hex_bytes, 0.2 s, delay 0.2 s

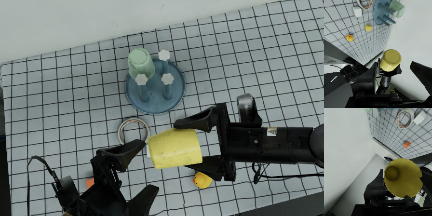R 30 481 77, -91 40 8, 22 64 -73, 72. L -45 455 31, 56 54 63, -20 -65 74, 88. Camera 778, -3 96 28, 100 3 0

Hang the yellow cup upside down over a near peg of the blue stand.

8008008008008008005608077FC893800800800201
